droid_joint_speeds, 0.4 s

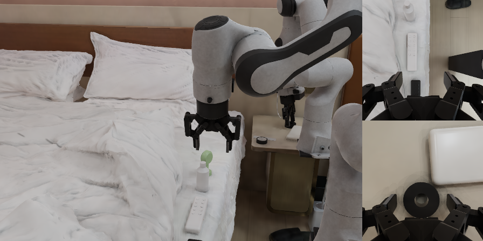R joints -56 24 -19 -147 -8 162 89, 72 -734 23, -20 7 -98, 34 94 0, 80. L joints -1 -35 12 -152 -9 115 58, 347 354 335, 0 -27 -96, -100 -1 0, 68. Camera 238 1247 734, 20 -92 -34, -98 -21 0

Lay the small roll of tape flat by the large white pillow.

[-0.03, 0.02, 0.02, 0.00, 0.01, 0.02, -0.02, 0.53, 0.00, 0.00, 0.00, 0.00, 0.00, 0.00, 0.00, 0.20]
